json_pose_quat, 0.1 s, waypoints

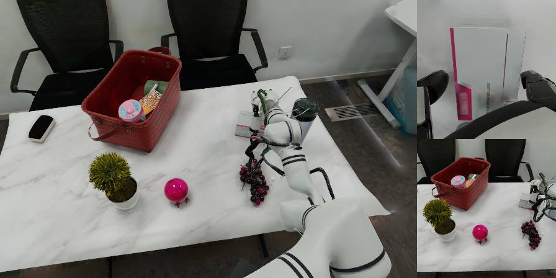R 323 -472 56, -2 0 -100, 32 -95 0, 88, tips 47 31 151, 47 147 164, 17 89 88, 0 92 82, -18 95 79. Camera 117 220 849, 31 -53 -79, -86 -51 0
{"arm": {"position": [0.323, -0.472, 0.056], "rotation": [0.001, -0.987, -0.163, 0.009], "gripper": 0.088, "thumb": [0.047, 0.031, 0.151], "index": [0.047, 0.147, 0.164], "middle": [0.017, 0.089, 0.088], "ring": [0.000, 0.092, 0.082], "little": [-0.018, 0.095, 0.079]}}

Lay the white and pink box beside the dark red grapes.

{"arm": {"position": [0.322, -0.472, 0.049], "rotation": [0.002, -0.987, -0.163, -0.001], "gripper": 0.093, "thumb": [0.047, 0.031, 0.152], "index": [0.047, 0.146, 0.164]}}
